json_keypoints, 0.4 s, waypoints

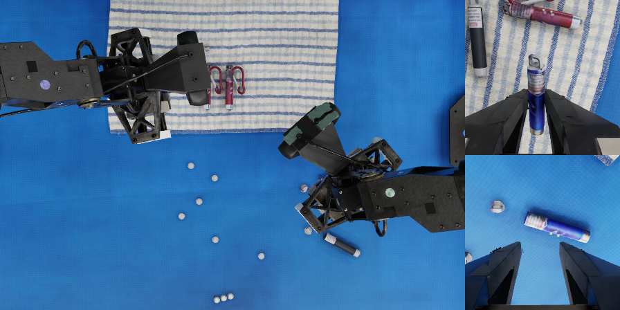R -66 -177 54, 4 3 -100, 64 -77 0, 29. L 77 80 60, 7 -32 -95, -98 -17 -1, 12. Camera -20 -14 860, 0 -1 -100, -2 -100 1
{"right": {"points": [-70.4, -181.1, 174.1, -81.6, -158.7, 54.3, -50.4, -196.1, 54.2]}, "left": {"points": [69.2, 117.4, 174.0, 61.8, 76.9, 60.3, 92.9, 82.3, 60.7]}}

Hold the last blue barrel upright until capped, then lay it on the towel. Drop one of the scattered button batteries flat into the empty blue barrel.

{"right": {"points": [-68.4, -182.3, 169.1, -85.6, -167.8, 48.7, -43.4, -193.5, 49.7]}, "left": {"points": [88.7, 77.1, 170.4, 80.1, 72.2, 50.4, 99.7, 76.1, 50.5]}}
